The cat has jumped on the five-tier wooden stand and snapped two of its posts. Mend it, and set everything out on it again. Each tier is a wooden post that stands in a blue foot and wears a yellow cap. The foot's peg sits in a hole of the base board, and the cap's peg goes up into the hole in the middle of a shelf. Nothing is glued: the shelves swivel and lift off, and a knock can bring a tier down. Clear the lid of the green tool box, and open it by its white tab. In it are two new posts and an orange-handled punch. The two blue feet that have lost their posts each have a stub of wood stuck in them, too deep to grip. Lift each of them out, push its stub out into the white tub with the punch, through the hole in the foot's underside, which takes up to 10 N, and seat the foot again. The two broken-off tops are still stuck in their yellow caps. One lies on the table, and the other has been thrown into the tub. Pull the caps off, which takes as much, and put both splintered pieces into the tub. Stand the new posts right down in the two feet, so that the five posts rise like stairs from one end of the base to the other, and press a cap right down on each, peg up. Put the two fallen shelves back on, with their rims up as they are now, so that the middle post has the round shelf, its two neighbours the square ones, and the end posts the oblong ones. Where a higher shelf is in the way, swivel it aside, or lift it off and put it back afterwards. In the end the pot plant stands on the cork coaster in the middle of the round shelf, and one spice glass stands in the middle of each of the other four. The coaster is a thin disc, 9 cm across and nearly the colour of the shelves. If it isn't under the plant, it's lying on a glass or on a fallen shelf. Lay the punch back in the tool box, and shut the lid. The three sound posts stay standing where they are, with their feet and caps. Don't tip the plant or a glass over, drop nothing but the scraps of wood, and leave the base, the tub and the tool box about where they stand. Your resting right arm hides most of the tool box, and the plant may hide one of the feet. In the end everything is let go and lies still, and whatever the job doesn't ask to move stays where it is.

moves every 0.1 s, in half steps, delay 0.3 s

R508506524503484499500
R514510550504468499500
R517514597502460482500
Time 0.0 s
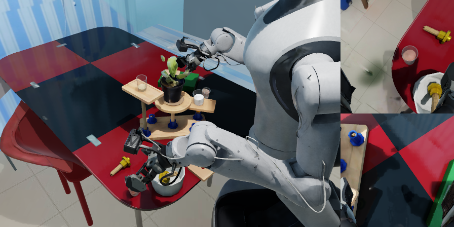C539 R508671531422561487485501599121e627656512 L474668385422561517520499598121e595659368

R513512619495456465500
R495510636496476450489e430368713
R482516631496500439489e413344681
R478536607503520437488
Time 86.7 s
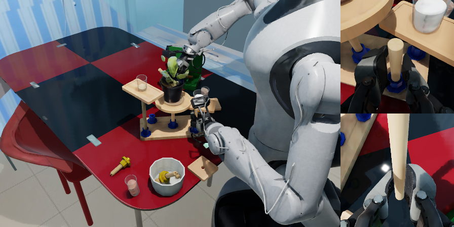C539 R500687534444565449447519583014e598598570 L528690478466527590594499535015e579654350

R448492382477454534490e421596464
R446488382479452531490e413602446
R447486397479456522490
R451488409482460515490
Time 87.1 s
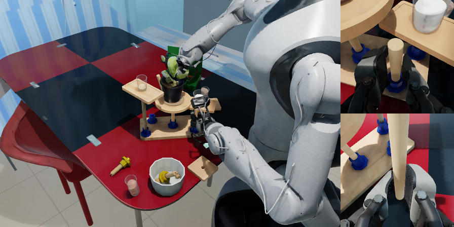C539 R492686512449540424420510559014e584610567 L528690478466527590594499535015e579654350

R456486438488474511490
R467490456491482507490
R485504482497492503490
R489510494e476492490
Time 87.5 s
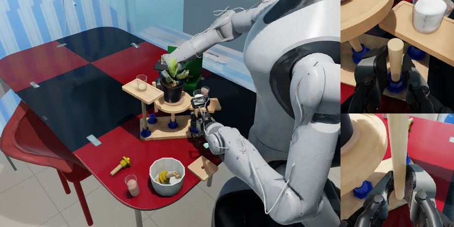C539 R484683493470522407405504531014e568625556 L528690478466527590594499535015e579654350

R497508501e485488499
R499504504
R496496501
R496496501
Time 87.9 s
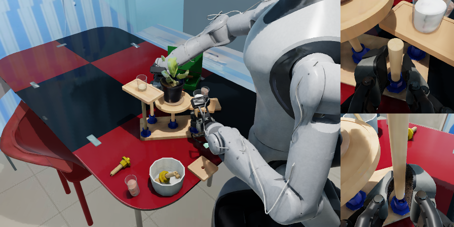C539 R482684489475519405403503526014e561627551 L528690478466527590594499535015e579654350

R497496501
hold
hold
hold
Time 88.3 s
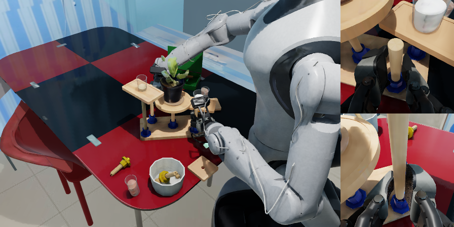C539 R481684489475520405403503526014e560626551 L528690478466527590594499535015e579654350

R498504499 L498510499
R497508501503500499490 L498520499
R497510501 L498528499
R500510500 L498532499
R503512499e487492495 L500522500
R503516499e483490494 L500510500
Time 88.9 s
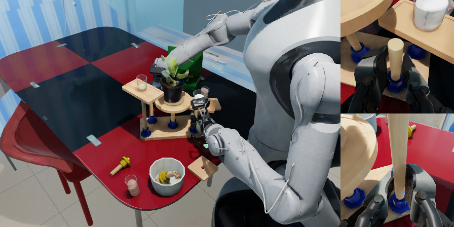C539 R481685489475520405404503526014e560626550 L528692478466527590594498535015e579654350

R502512501 L499506497498500499514
R500506500 L499506497498500499513
L499506497498500499511
hold
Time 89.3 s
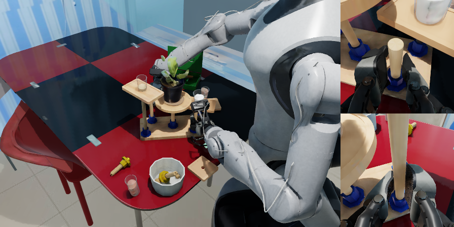C539 R481687489475521405403503526014e558625550 L528694478466526590594498535016e579655351

L506494477
L514490454
L522488425490498499500
Re489486500 L523484411482498496500
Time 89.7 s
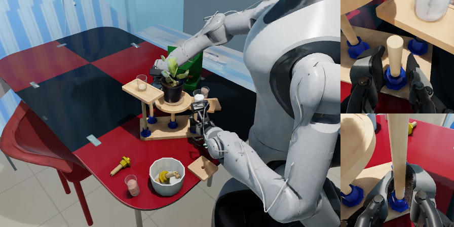C539 R481687489475521405403503526014e557625549 L528695478467527590594498535026e580654350

Re489484500 L499474394468496493500
L473470383456494491500
L452460384456492493508
L443458385458490494508e486450450
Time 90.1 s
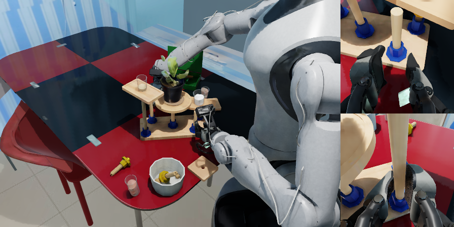C539 R481687489475521405403503526014e557624549 L533694462467538587593499536026e582648338

L441460384456490493510e482456462
L443460385455490495506
Re489484500 L442460387457490496500
Re487484500 L442460387457488496500
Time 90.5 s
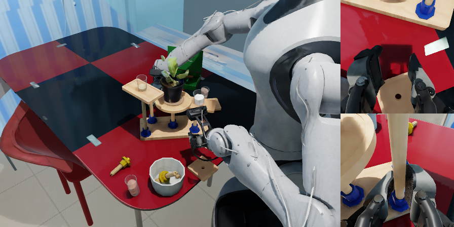C539 R481687489475521405403503526014e556624549 L525689438467566567591504540034e579637325

L443470389458488494500
L448480395460488492500
L459498418468490493500
L470512441479492495500
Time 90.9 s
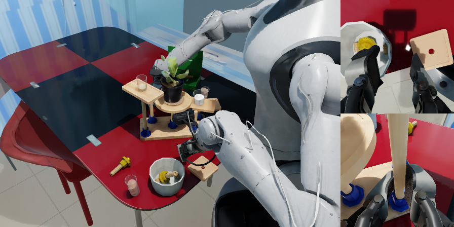C539 R481687489475521405403503526014e555622549 L515683415469586540589512544038e573629321

L487510472491496497500
L496504492
hold
hold
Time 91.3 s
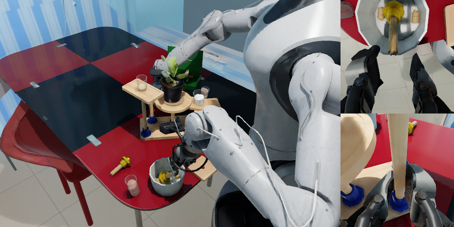C539 R481687489475521405403503526014e555622549 L508684399471594520587517547038e568627320

R500510500 L495514502
R500520500 L489528507
R503530499 L489534507
R503532499 L491532507
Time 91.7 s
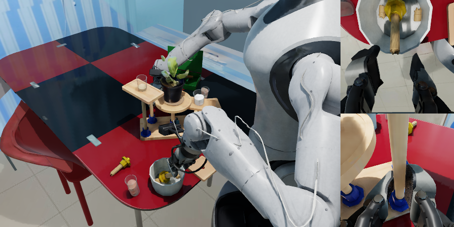C539 R481687489475521405403503526014e554622549 L508684399471594519587517547038e568627321

R500520500 L492528506498500499496e483498505
R500510500 L494524504e482494502
R500504500502500501514 L493520502
R502504501502500501514 L493520502
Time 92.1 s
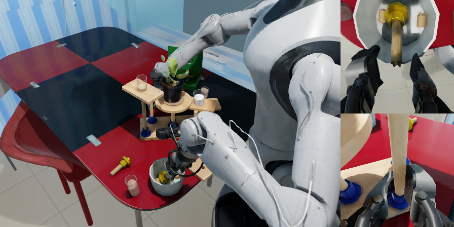C539 R481692489475520405403503526014e553625546 L506690400471594519587517547038e567629323

R502504501502500501512e491490497 L494516504
Re489490496 L497512503
R505496521 L497506501
R505488546 Le491490497
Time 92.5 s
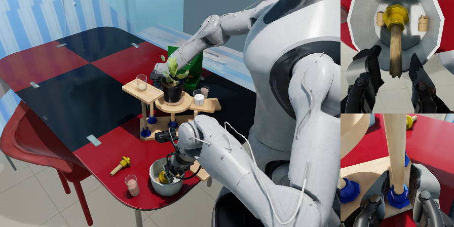C539 R481692490474521406404502527026e553625545 L505694401472594519587517547035e565629323

R503490563 L499500502500500500464e489488494
R501494564 L499500497500498500464
R499498538 L499500497500498500477
R498502516 L499500497500500500485
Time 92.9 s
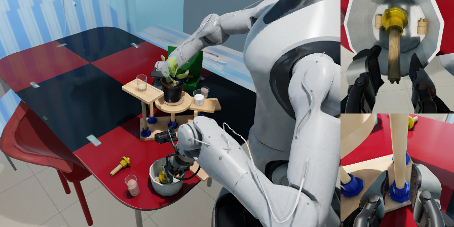C539 R482691494476520405403503525027e552624546 L504696402472594519587517547029e564629324

L499500497500500500485
L499500497500500500485
hold
hold
